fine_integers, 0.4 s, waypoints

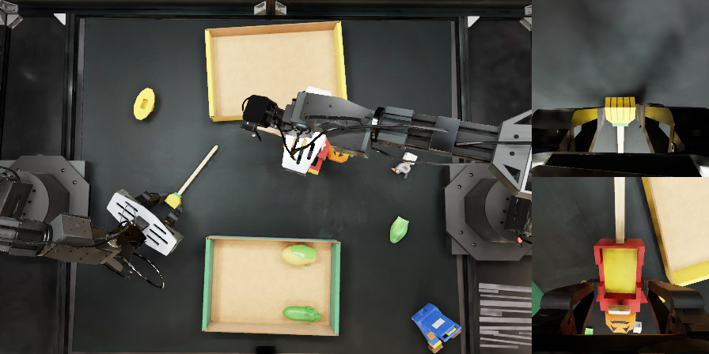R 126 -88 86, -4 -14 -99, 95 -31 1, 51. L 5 203 16, 31 -24 -92, 61 79 0, 28. Camera 1 3 847, 7 0 -100, 1 -100 0
12613,-8753,8632,24622,17865,-1714,5100,527,20264,1595,8905,26123,-1802,2761

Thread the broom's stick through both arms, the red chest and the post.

12612,-8749,8658,24627,17860,-1710,3790,437,20120,4549,8880,26126,-1848,1756
